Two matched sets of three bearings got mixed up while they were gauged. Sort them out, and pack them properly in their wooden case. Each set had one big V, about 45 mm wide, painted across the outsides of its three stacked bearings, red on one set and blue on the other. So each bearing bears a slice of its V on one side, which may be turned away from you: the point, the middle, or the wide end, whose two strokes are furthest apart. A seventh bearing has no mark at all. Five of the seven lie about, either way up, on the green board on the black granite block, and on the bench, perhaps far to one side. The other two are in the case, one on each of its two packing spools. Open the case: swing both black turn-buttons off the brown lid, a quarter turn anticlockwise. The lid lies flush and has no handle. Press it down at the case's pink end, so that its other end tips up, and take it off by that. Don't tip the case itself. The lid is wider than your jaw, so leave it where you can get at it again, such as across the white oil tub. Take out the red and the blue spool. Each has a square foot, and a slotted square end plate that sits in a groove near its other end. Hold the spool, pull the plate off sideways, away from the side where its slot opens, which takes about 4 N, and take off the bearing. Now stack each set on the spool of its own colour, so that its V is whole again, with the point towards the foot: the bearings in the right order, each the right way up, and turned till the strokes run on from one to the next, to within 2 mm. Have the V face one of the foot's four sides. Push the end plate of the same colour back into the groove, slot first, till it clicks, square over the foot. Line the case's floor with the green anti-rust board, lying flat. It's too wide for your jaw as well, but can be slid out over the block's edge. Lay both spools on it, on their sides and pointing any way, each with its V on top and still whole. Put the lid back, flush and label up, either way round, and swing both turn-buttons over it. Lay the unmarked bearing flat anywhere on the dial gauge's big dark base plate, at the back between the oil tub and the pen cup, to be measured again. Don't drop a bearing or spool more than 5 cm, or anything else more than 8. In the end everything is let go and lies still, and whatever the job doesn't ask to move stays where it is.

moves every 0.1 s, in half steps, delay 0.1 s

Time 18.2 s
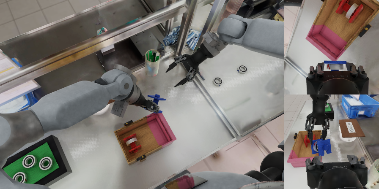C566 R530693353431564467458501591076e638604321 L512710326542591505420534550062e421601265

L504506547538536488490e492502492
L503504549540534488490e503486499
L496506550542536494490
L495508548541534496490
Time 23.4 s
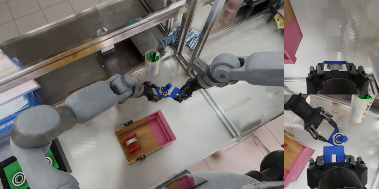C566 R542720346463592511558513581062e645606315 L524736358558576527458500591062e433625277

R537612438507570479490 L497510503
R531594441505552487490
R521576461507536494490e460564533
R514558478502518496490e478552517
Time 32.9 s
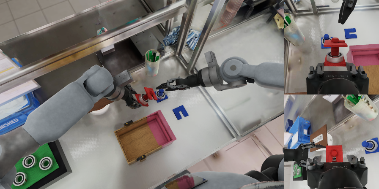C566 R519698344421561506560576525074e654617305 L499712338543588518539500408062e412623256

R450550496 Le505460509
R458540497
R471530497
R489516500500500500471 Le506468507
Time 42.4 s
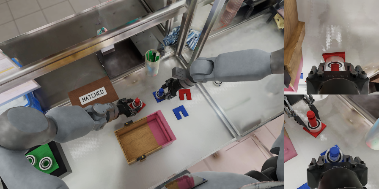C566 R524743358450587504509500600052e625618331 L496743345554571546436500577052e428610274

R503472499500500500489 L501470498500500500490
R503440499500500500489 L501438498500500500490
R497410501 L504410502
R494398500 L507402499e476434459
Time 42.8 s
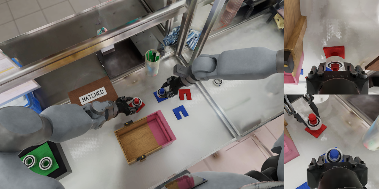C566 R525736359451587504509500600052e628616329 L495736346553571546435499576052e426604271

R492410499500516500490 L488414503497486501490e472442453
R493426497500532500490 L468430510495472502490
R492460488500544500490 L447464517492456503490
R491484490500554500490 L430488527494442504490
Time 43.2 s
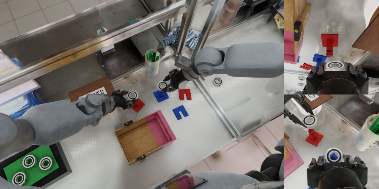C566 R524720360453587514527499596052e634611325 L489720348544573552424500565052e422594264

R493500480499544502490 L423502522499438502490
R494500482500532504490 L425500525504438500490
R497500488498516504490e494490504 L437498536506446496490e481540494
R498500490e489478506 L449490554509454495490e488544502
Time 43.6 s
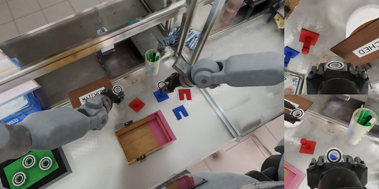C566 R524719359458587527554500584052e636614324 L471720355515573566403499524052e420595262

L475500589506474496490
L502512614503494499490
R498500495 L509524628
R497498497e489480506 L501534626
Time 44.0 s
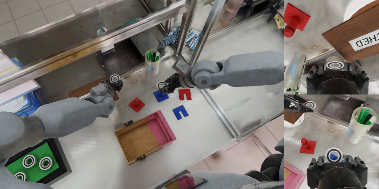C566 R524719359458587527555500584052e634611325 L468722373507572570400500509052e423605268

Re486474507 L500542619e548576551
L498538618e549584542
L496528596
L495514578
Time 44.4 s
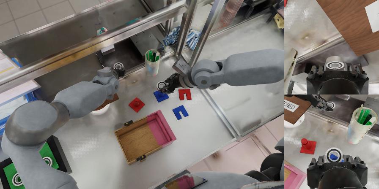C566 R524719359458587527555500584052e633608325 L470731395507572569400500509052e433618278

Re492488503 L495504543
Re492488503 L496498516e502514501
Le493508495
hold
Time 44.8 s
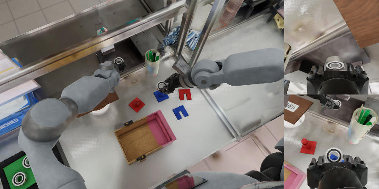C566 R523719359458587527555500584052e632607326 L470732402506571570400500509052e438624281

hold
hold
R471504486 L501524509
R442508473 L501552518
R420512462 L503552512
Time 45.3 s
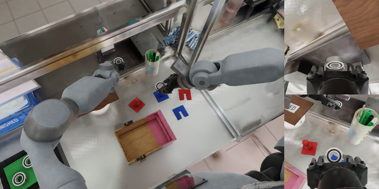C566 R520719357458586528556500583052e628607328 L470736403506571570400500509052e438626281

R416514462 L497536507e506546496
R415514464 L495514507e495532491
R416514467 L497506501
R425512471e431536525
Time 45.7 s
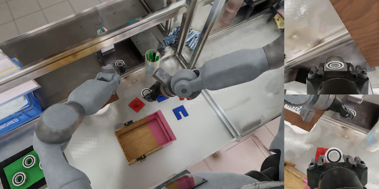C566 R503722349458587527555501584052e613609335 L470742404506571570400500509052e441634281

R435510475500502500490e443538517
R465506485
R486502496 Le495508496
R502514505 Le494510493
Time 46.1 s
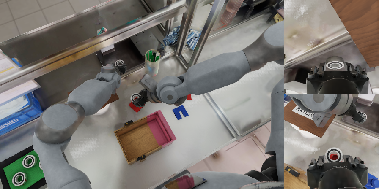C566 R493723345458587527555501583052e603614339 L470742404506571570400500509052e441634281

R502528505
R502542501
R502550501
R504562502
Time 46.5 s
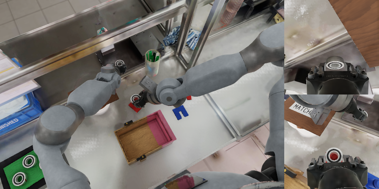C566 R492728345458586528556501583052e602617339 L470742404506571570400500509052e440636281

R503570503e491554501 Le492512492
R504564502e494554498 Le493516491
R502554501
R499528502
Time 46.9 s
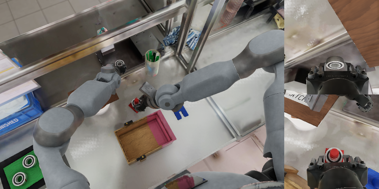C566 R493741345458587527555501583052e600625339 L470742404506571570400500509052e439637280

R503510503
R501502503
R500502504
R500502504
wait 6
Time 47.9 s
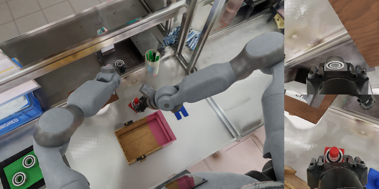C566 R493743345458587527556501583052e599627339 L470742404506571570400500509052e439638280

R500500500500500500514 L500500500500500500514
R500498500500500500513 L500500500500500500514
R502498501501500498510 L500498500500500500511
R503500499
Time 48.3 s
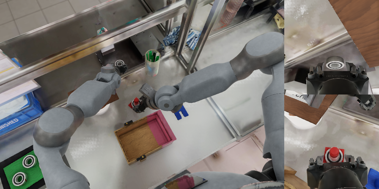C566 R493743346458587528556500583062e599627339 L470742404506571570400500509063e438637279

R502464496 L497464488
R503430497 L495430476499498497500
R514396504 L479416446492486492500e426452454
R530386506497502501500e572452485 L468426411485478489500e416458436
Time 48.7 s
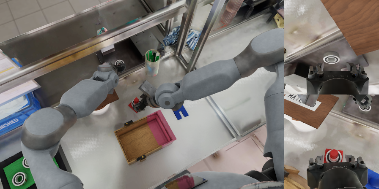C566 R494734345459587527556500583063e602623339 L466734401504572569400501504064e432632276

R571422523494506498500e597468471 L466442390484476487500
R604464537491510496500 L466446390486474487500
R627492545488514493500 L466456386487474490500
R624498546488514493500 L461460386487474490500
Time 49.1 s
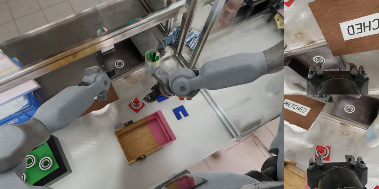C566 R510722350463590525559503580063e620616333 L454722379495580560402508482064e416624261

R624502546490512494500 L457464384489472491500
R627506549490514494500 L455464386490472494500e453498415
R629508550490516494500 L457470384490472494500e458506415
R626510551490514492500 L457476384490470494500
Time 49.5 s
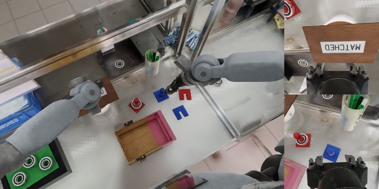C566 R535723359469593519566506575063e637613323 L442715355486585551409510460064e406621245

R626512551490514492500e534456466 L454478383490470494500
R626510551490516492500 L450476386491470496500
R631510555493516491500 L445476388493468497500
R632512553493514491500 L450480388494468498500e483506411
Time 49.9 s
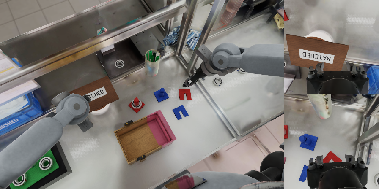C566 R559725368475596515573508568063e643606316 L430712330478589540422509438064e399620227

R632514551491514490500e489446495 L446482386496468500500e487508408
R632514551492514488500e481452503 L449488385494468500500
R632512553495514487500 L445490383496466500500
R631512551494516489500 L441490386497466503500
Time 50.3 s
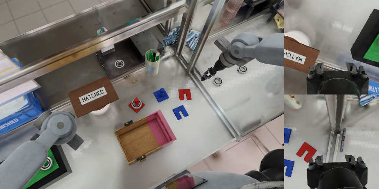C566 R585728377483598510579508561063e642597316 L416709306469591529440505420064e397620208

R629514550491516490500e473482517 L441494386497468503500
R632512551492514488500e468488525 L441498388497468503500
R634512552495514487500 L437502387498466506500
R636516548494514489500 L434504388499466508500
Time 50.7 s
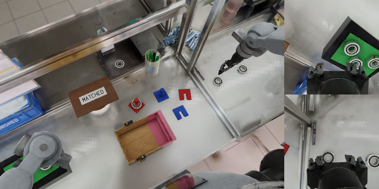C566 R609731386490599505585506553063e637595319 L402707282460590518462502407064e399619188

R632514547494514489500 L434514390499468508500
R631512549495514487500e457530540 L434520394500468506500
R606508538496512490500e456528538 L445522418500474504500
R585506531498508490500 L456520440500480504500
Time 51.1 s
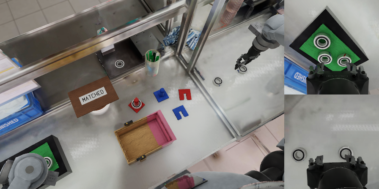C566 R633733395496600501589503545063e632600325 L388710260452587508485501401064e404618172

R546504515498504495500 L477512471499490502500
R519502506 L494506489
hold
hold
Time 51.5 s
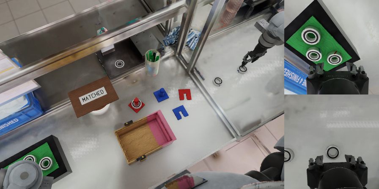C566 R641734398499600500591501542063e628604328 L383711255450587504491500400064e406618168

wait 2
L488528502
L475552503
L469554496
L470546498
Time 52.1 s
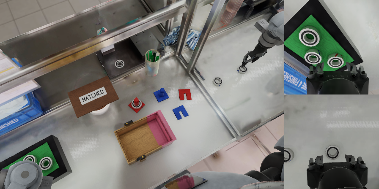C566 R641734398499600500591501542063e628604328 L381718255451587505491501400064e405618170

L483526499499500502476
L494508498499500502476
L500500500500500500483
L502500501500500500490
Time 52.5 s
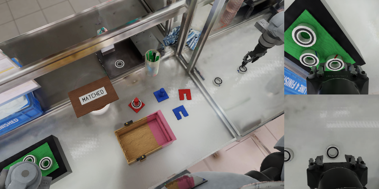C566 R641734398499600500591501542063e628604328 L378722255450587504491500400052e404618172

L505468504500502500490
L510438508500504500490
L545440547498520495490
L583460576494536489490
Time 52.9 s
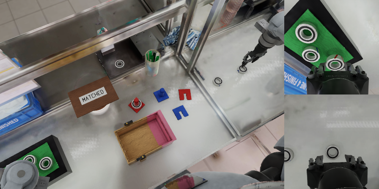C566 R641734398499600500591501542063e628604328 L380716256451587504488498401052e405618171

L600476592495544487490
L597482589496542490490
L598490587498542490490
L600492588498544490490
